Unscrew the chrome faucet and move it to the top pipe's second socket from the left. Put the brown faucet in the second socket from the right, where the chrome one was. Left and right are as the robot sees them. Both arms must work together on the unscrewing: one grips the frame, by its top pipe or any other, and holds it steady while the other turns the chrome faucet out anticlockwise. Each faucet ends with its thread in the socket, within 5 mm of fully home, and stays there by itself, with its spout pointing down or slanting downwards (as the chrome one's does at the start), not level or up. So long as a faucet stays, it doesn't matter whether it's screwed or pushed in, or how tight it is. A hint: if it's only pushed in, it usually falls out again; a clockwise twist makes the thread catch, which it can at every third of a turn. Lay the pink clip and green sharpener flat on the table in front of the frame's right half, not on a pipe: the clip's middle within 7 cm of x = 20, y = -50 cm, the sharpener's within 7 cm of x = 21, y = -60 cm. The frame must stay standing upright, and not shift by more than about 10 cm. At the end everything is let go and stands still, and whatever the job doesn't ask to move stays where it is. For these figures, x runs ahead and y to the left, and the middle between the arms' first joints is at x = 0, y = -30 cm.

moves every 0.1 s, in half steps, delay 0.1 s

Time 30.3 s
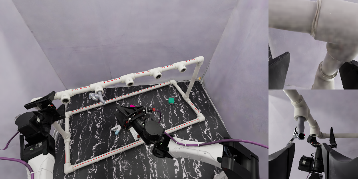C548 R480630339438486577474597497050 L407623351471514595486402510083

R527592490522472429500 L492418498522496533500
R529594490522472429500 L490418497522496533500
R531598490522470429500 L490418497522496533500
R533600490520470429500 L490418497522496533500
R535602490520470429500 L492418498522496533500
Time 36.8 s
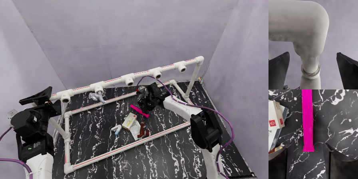C548 R514694381450578539563502577052 L406615351469503595498400502084

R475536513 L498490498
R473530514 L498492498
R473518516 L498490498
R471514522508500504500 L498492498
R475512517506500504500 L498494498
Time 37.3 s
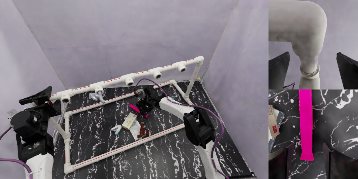C548 R511702383452580537563502578052 L406614351469502595498400501084

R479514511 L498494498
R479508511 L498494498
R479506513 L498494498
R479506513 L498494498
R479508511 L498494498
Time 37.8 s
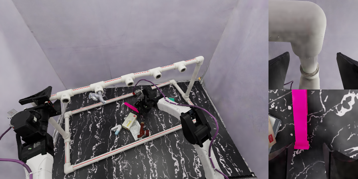C548 R509706385451579537562502578052 L406614351469502595499400501084

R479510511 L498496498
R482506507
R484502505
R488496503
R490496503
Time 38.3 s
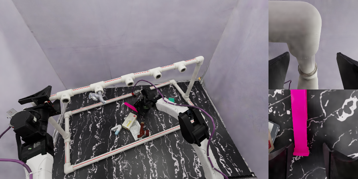C548 R507708386451579537562501578052 L406613351469500595500400500084

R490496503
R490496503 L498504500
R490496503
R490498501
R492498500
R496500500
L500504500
